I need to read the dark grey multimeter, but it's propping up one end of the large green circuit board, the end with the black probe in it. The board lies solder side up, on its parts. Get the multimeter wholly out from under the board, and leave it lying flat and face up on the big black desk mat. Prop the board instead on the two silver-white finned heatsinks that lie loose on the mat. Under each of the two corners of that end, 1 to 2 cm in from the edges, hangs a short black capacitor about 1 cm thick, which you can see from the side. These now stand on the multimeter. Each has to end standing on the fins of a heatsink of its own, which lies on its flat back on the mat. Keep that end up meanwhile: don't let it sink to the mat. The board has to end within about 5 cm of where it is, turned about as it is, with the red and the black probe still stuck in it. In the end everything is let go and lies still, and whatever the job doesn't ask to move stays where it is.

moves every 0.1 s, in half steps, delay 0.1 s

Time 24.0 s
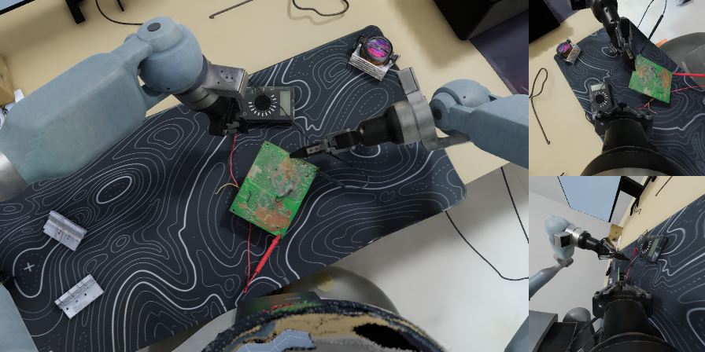C578 R509737312405524479517594530002e617652279 L490748325533594491474500403000e400657273

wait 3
L473500490500502500514
L444498477500504500507
L428498472498506500505
L434498470500506500500
L436498473500506500500
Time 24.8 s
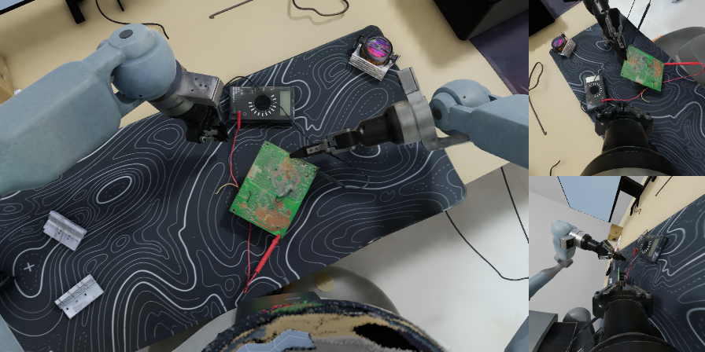C578 R509737312405524479517594530002e617652279 L479748322533594491472500404005e393654268

L436498471500508500505
L434496472500506500510
L432496470500506500509
L434498470500506500505e468490455
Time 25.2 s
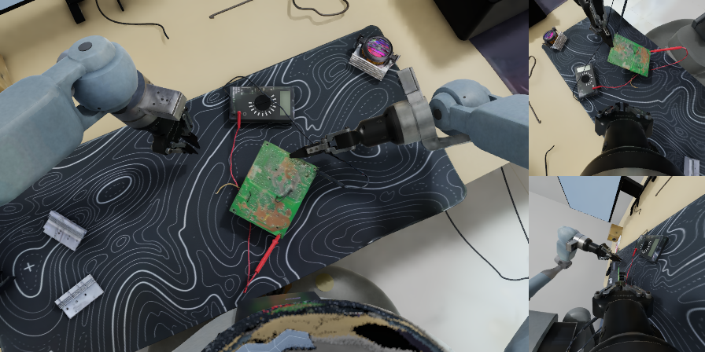C578 R509737312405524479517594530002e617652279 L465748316532594489468500405012e384651260

L434498472500506500506e470490455
L436496473498506498505
L434496474500506500500
L434496474500506500506
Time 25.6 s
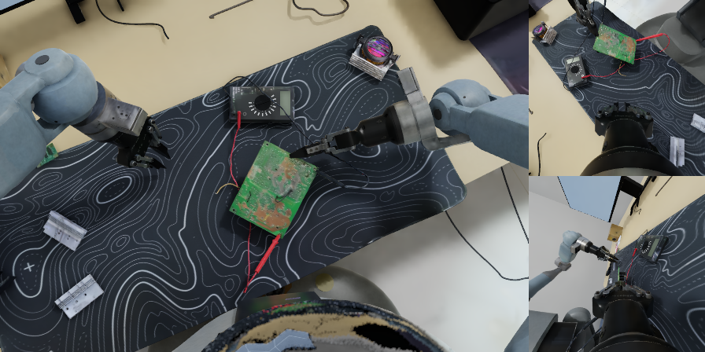C578 R509737312405524479517594530002e617652279 L451748311532594488463500407018e378647251

L434496472500506500506
L434496472500506500500
L434498472500506500506
L432498472500506500505
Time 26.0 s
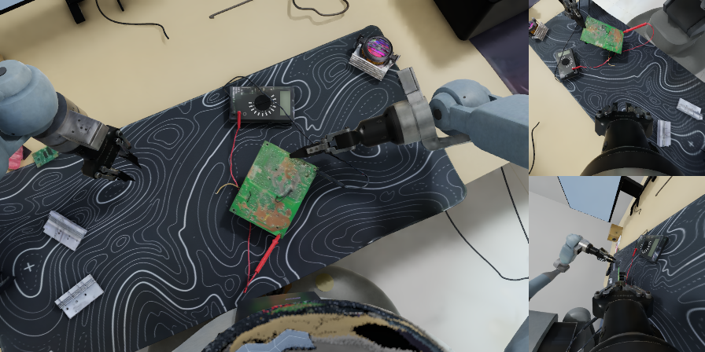C578 R509737312405524479517594530002e617652279 L438747306531594486459501409024e373643243

L432498472500506500500
L430498474500504500506
L430500474498504500506
L430500474498504502500
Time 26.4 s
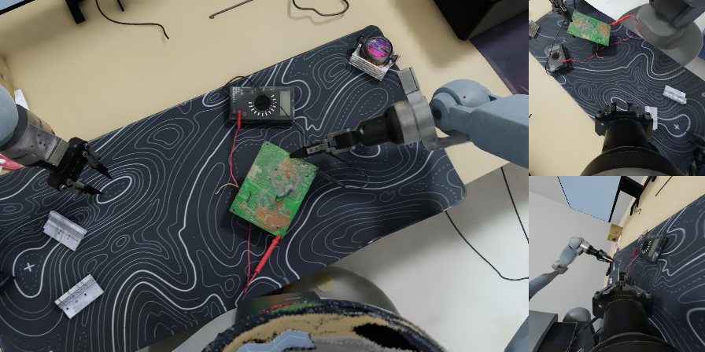C578 R509737312405524479517594530002e617652279 L424747300531594485455501411031e370638236

L432498472500506502507
L430498472500506500505
L436500475500504500500
L457500484
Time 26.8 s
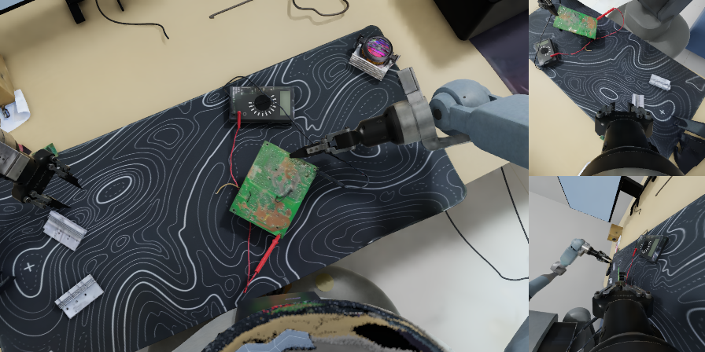C578 R509737312405524479517594530002e617652279 L410746295530594483451500413038e368634230

L467498487500502500506
L467498487500504500506
L465500487
L473500490
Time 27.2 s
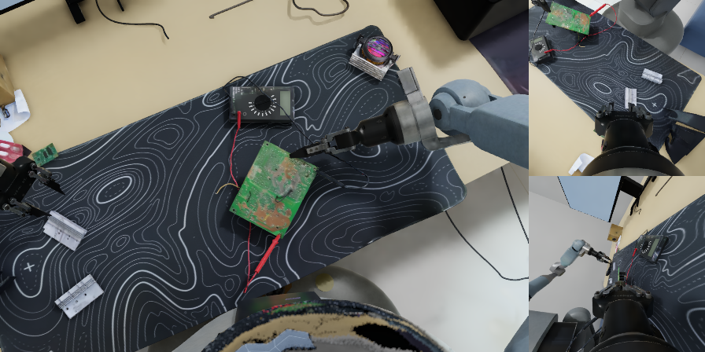C578 R509737312405524479517594530002e617652279 L403746292530594483450500414043e367632227

L479500492
L483498493500502500500
L485498493
L486500495
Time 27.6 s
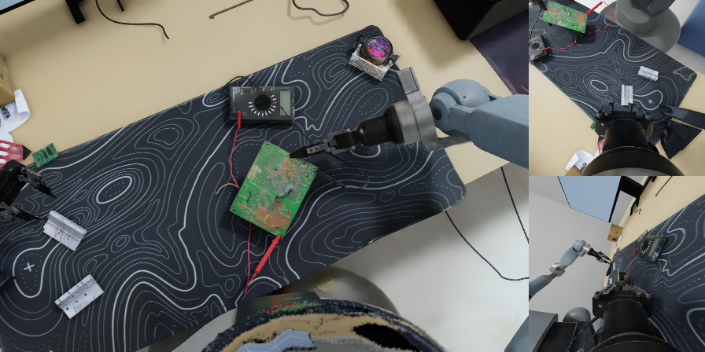C578 R509737312405524479517594530002e617652279 L400746291529594483449500414043e366631226

L486500495
L488500495
L486498495500502500500
L490498495
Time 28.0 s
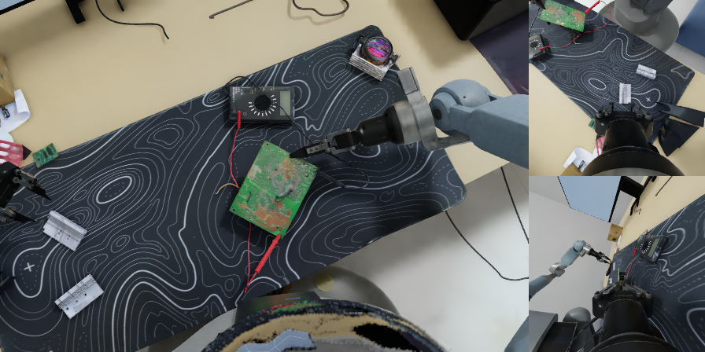C578 R509737312405524479517594530002e617652279 L397746290529594483448500414043e366631225

L494498498
hold
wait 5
L504518496
L510538495
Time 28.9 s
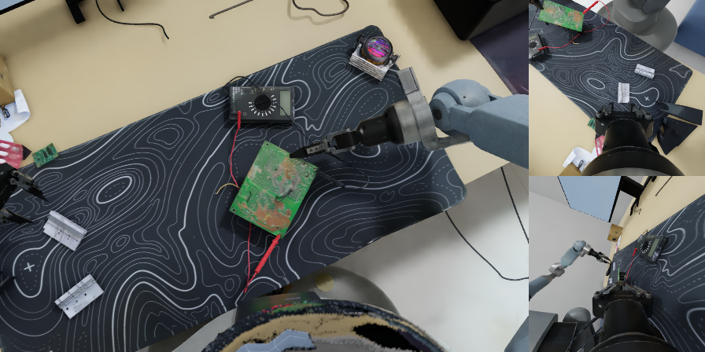C578 R509737312405524479517594530002e617652279 L396747289529594483448500415043e366631225

L515542489
L513536491
L509528493
L511526493
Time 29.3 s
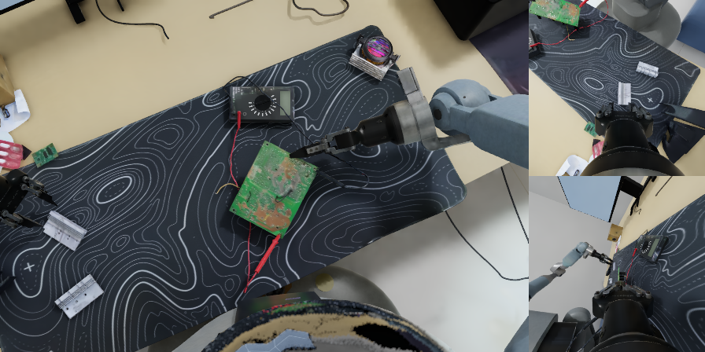C578 R509737312405524479517594530002e617652279 L398754288529594483448500415043e367633227

L506518497
L504510498
L502504500500500500460
L504502500500500500460
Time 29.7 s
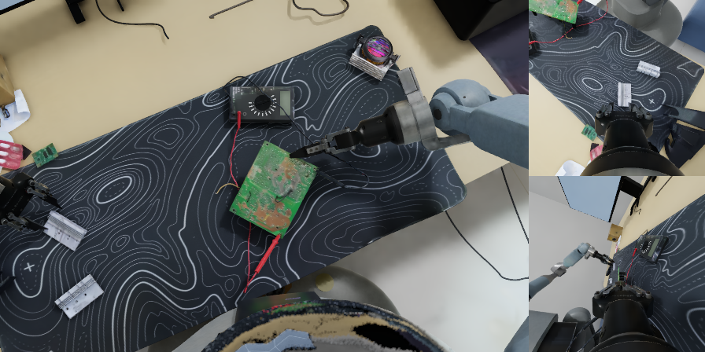C578 R509737312405524479517594530002e617652279 L399756288529594482448500415038e367634227

L504502500500500500468
L504502500500500500484
L504502500500500500484
L502502500500500500484
L502478500
L502452498
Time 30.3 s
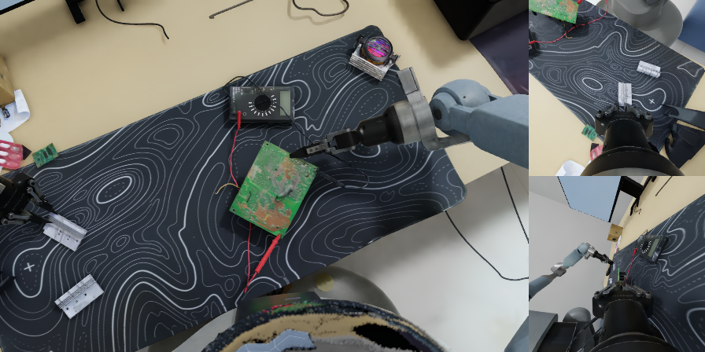C578 R509737312405524479517594530002e617652279 L399756287529594482448500415017e367634227

L500460506
L501484508
L502496502
hold
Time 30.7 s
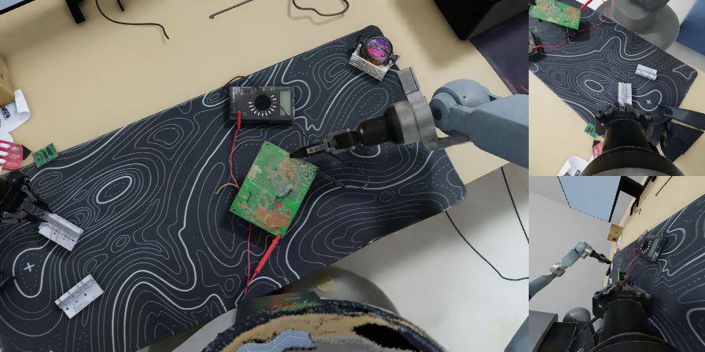C578 R509737312405524479517594530002e617652279 L399751287529594482448500415017e366632226

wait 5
L527496514500498500490
L552496530500496500490
L569494540502496498490
L565494537
L563494535500496500490
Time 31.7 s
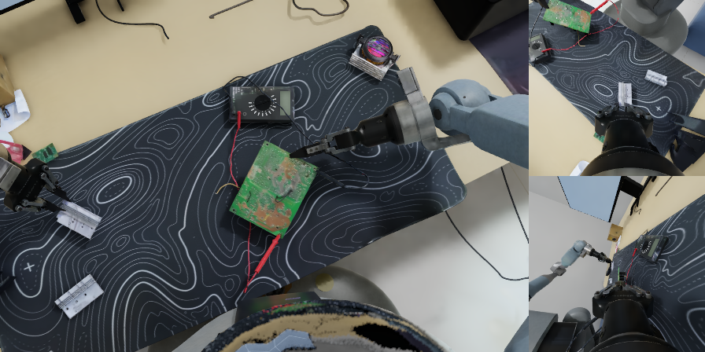C578 R509737312405524479517594530002e617652279 L409750293529594483451500413017e368635230

L565494536
L563494535500496498490
L563494537500494498490
L561494537
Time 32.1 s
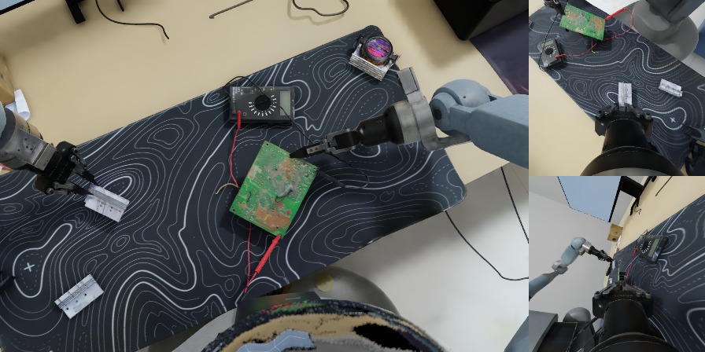C578 R509737312405524479517594530002e617652279 L422749300530594484454500411017e370639237

L563494537500496500490
L565494537502494500490e519530532
L561494535e521528532
L564496531500496498490
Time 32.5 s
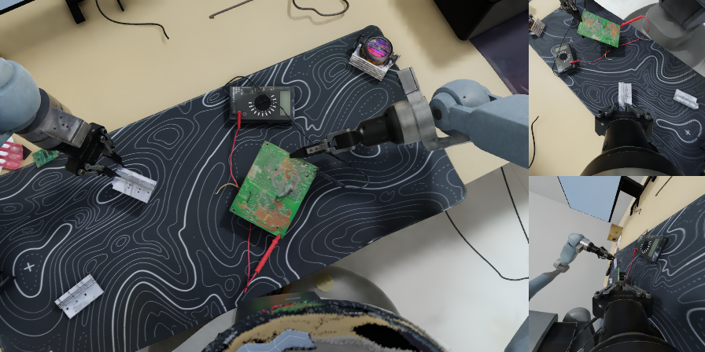C578 R509737312405524479517594530002e617652279 L434747308531594486457500410017e374643244

L561496535500494500490
L559494537
L561494537500496500490
L559496539500494500490
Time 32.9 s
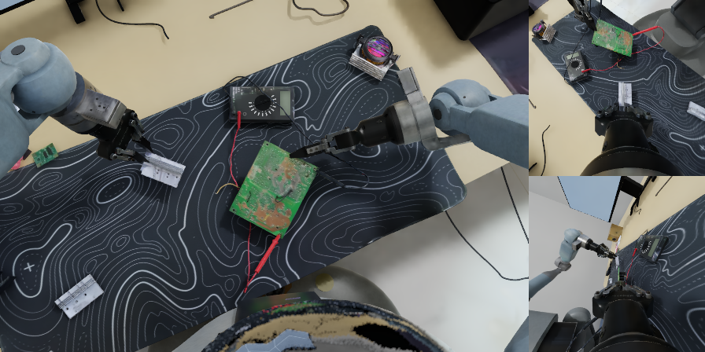C578 R509737312405524479517594530002e617652279 L447746315531594487460500408017e379648252

L557496539
L559496537500494500490
L561496537500494500490
L559496535500494500490
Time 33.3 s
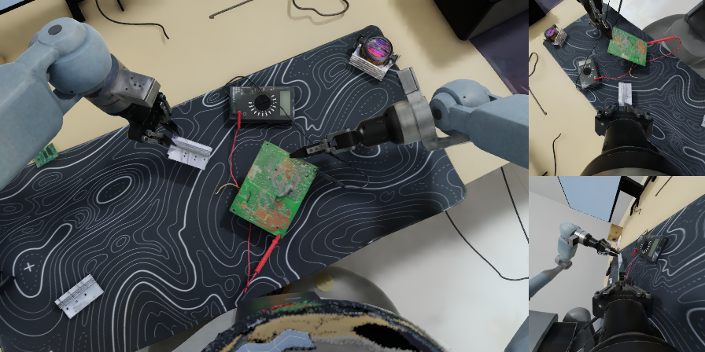C578 R509737312405524479517594530002e617652279 L460745322532594488464500407017e385651260

L562498529
L564500525500494500490
L553502518e527500532
L553506508502496500490e524502526
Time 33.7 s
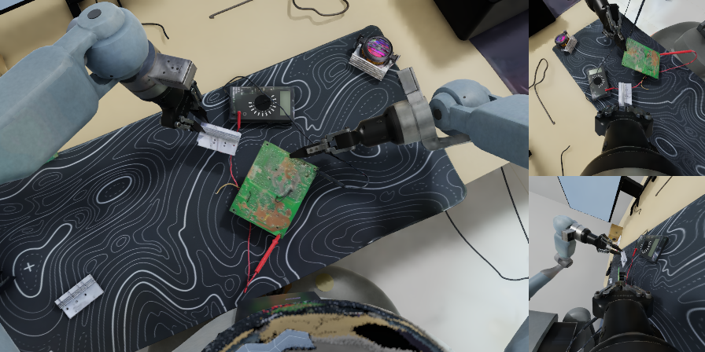C578 R509737312405524479517594530002e617652279 L473745328533594489468500405017e393654268

L560510501500494502490
L549508494
L547512488500498500490
L547516486
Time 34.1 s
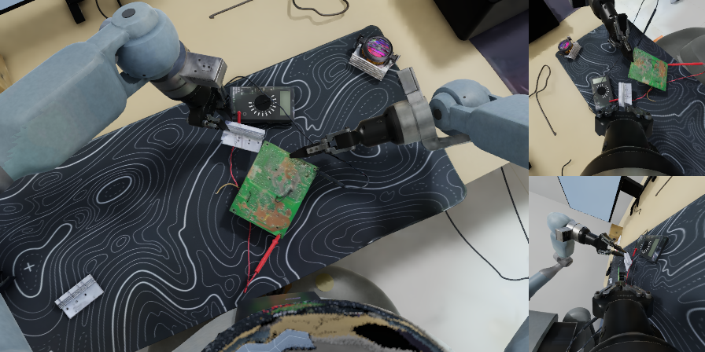C578 R509737312405524479517594530002e617652279 L483746328533594490471500404017e398656272

L552514478500498500490
L530520482
L515528485
L507524489
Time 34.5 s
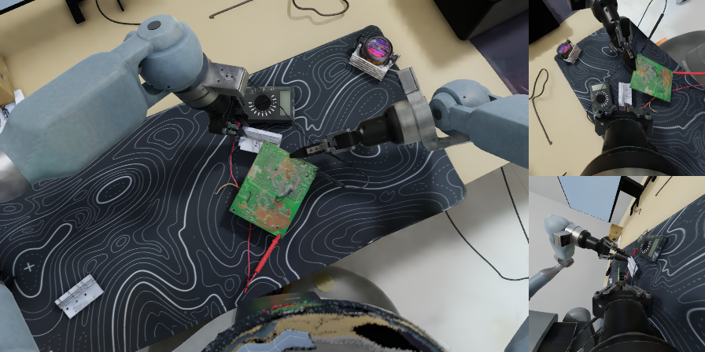C578 R509737312405524479517594530002e617652279 L491749326533594492473501404017e401659273

L507520491
L506520495
L507520491
L505518492
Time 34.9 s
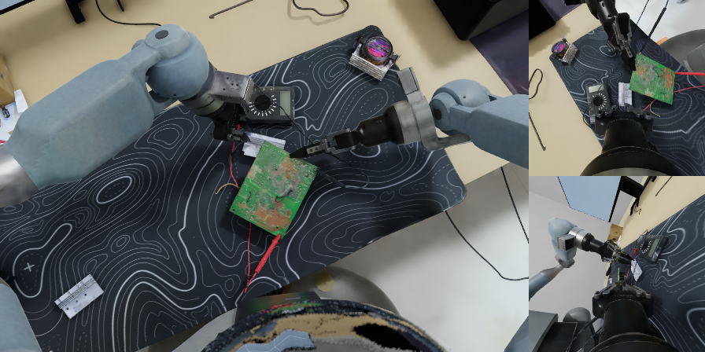C578 R509737312405524479517594530002e617652279 L492752324533594491473501404017e402660273

L502512496
L502512496
L504514496
L504514494
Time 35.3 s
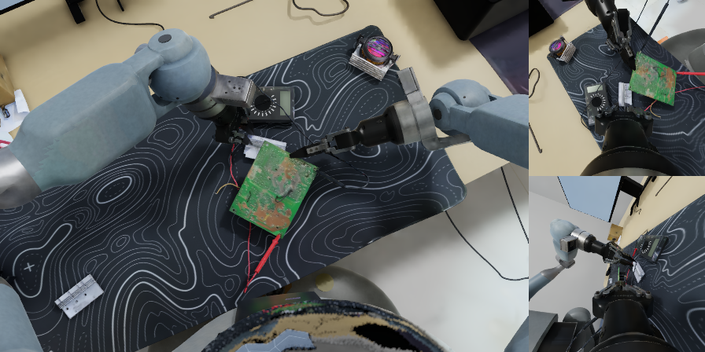C578 R509737312405524479517594530002e617652279 L493754324533594491473501404017e402661272

L504512496
L502510498
L500508498
L500506498500502500517
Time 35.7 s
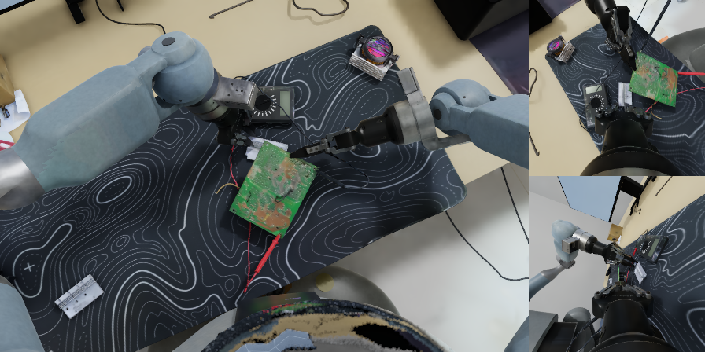C578 R509737312405524479517594530002e617652279 L493755323533594491473500404017e403662272

L500506498500502500517
L500504498500500500514
L500504498
hold
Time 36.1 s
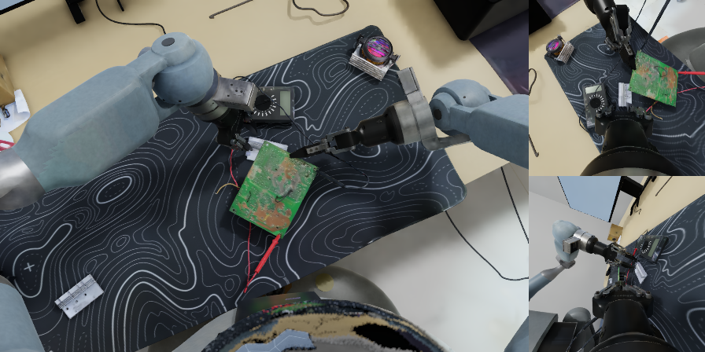C578 R509737312405524479517594530002e617652279 L493756323533594491473501404032e403662272

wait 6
L490472503
L480444504
L479436512
L469454491502494498500
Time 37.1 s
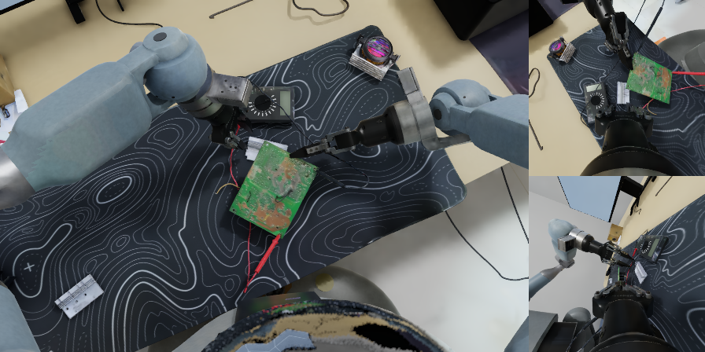C578 R509737312405524479517594530002e617652279 L491750323533594491473500404032e400660271

L452472468500488498500
L453484464498488500500
L461490459500488498500
Re497490512 L458494454500486498500
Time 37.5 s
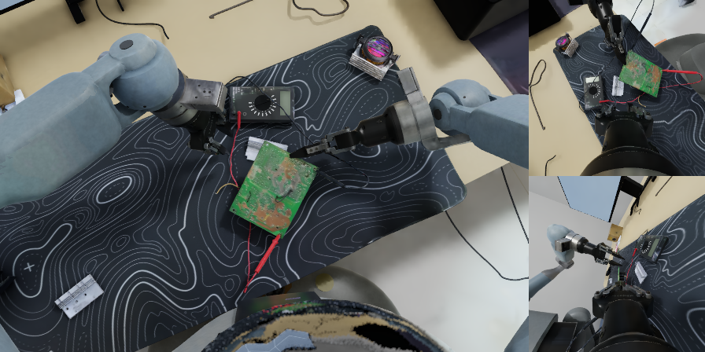C578 R509737312405524479517594530002e617652279 L482745318533594494481500402032e391656264

Re495490512 L448500446498484500500
L469496465500490498500e470502447
L467498463500490498500e471500443
L457498456500486498500
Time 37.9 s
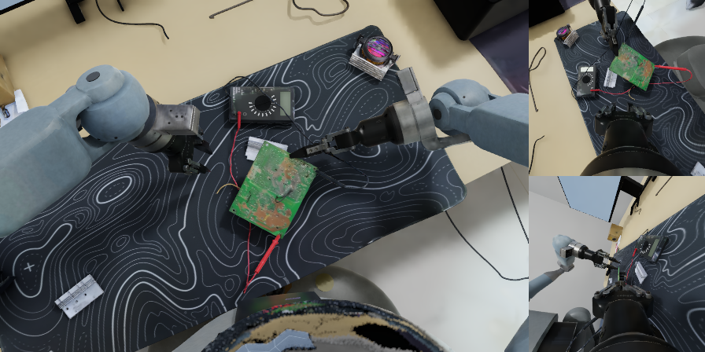C578 R509737311405524479517594530002e617651280 L473745310534594497490501400032e382655252

L446500447500484498500
L469496465500490498500
L469496463498490500505
L459496460500486498505
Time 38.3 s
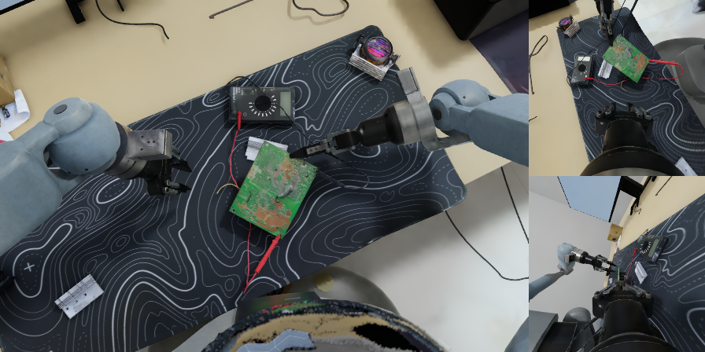C578 R509737311405524479517594530002e617651281 L464745302535594501500501400033e376652240

L444500449500484500500
Re495492510 L467498463500490500500
Re495490512 L469498463500490498500
L457498458500486498500
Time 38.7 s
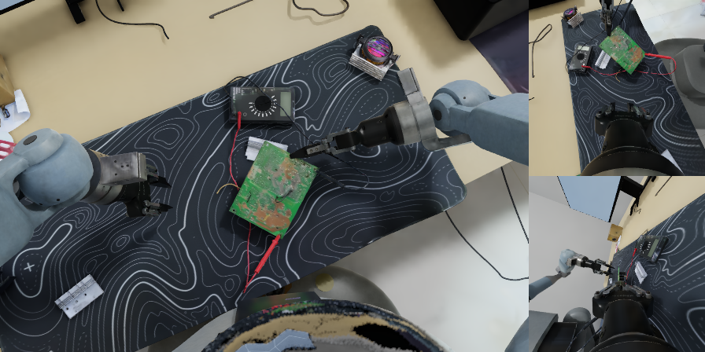C578 R509737311405524479517594530002e616650281 L455745294535594504510501400036e370645228

L444500447498484500500
L469496465500492498500
R496500504 L467498465500490500500
R489500507 L457498458500486498500
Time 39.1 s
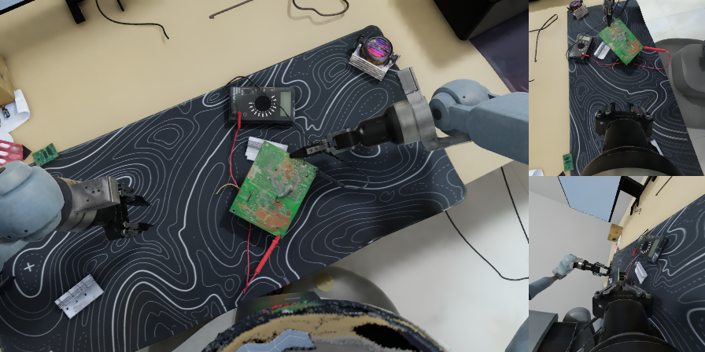C578 R509737311405524479517594530002e616650282 L446746286535593508519501402036e367636218

R485500511 L446500447498484500500
R489500509 L465500465498490500500
R491498511 L469500463500492498500
R489498513 L457498458500486498500
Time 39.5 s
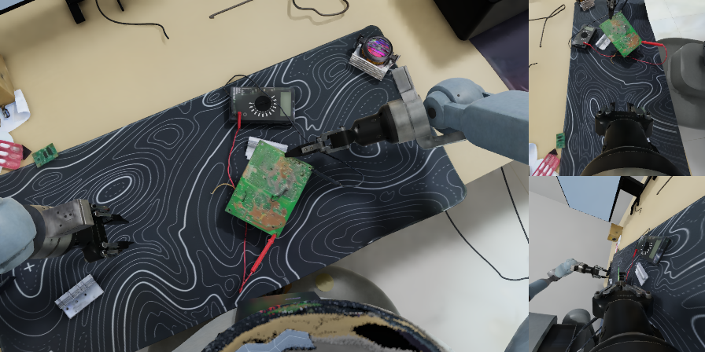C578 R507737312405524479517594530002e615650283 L437746279534593511528501404036e365625211

R485498515 L444502443498484500500
R489498511 L467500463498490500500
R489498511 L465502461498490500505
R487498513 L457498458500486498505
